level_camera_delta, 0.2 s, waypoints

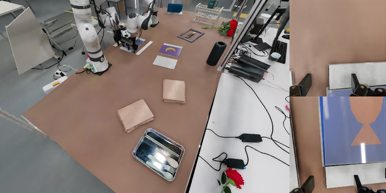R -267 740 1243, 13 99 -10, 83 -16 -54, 70. L -151 755 1166, -14 99 7, -83 -16 53, 69. Camera 767, -1 80 59, 100 1 0

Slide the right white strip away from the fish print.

R495510498501500501501 L493497505501500500501
